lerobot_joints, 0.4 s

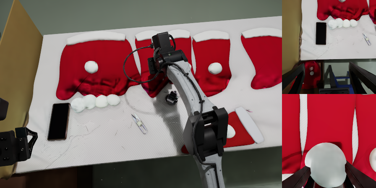R joints 10 149 139 -48 3 5, 619 -131 78, 53 3 -84, 7 -100 1, 43. L joints 13 78 99 -84 7 11, 279 275 320, 48 -1 -88, 1 -100 2, 80. Camera 151 -14 748, 45 -4 -89, -10 -99 -1
{"right_j1.pos": 10.0, "right_j2.pos": 148.9, "right_j3.pos": 139.4, "right_j4.pos": -48.3, "right_j5.pos": 3.4, "right_j6.pos": 4.6, "right_grip.pos": 44, "left_j1.pos": 13.2, "left_j2.pos": 77.6, "left_j3.pos": 99.3, "left_j4.pos": -83.8, "left_j5.pos": 7.0, "left_j6.pos": 10.9, "left_grip.pos": 81}

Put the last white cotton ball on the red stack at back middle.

{"right_j1.pos": 9.8, "right_j2.pos": 152.3, "right_j3.pos": 139.3, "right_j4.pos": -47.7, "right_j5.pos": 2.2, "right_j6.pos": 4.5, "right_grip.pos": 39, "left_j1.pos": 13.2, "left_j2.pos": 77.6, "left_j3.pos": 99.3, "left_j4.pos": -83.8, "left_j5.pos": 7.0, "left_j6.pos": 10.9, "left_grip.pos": 81}
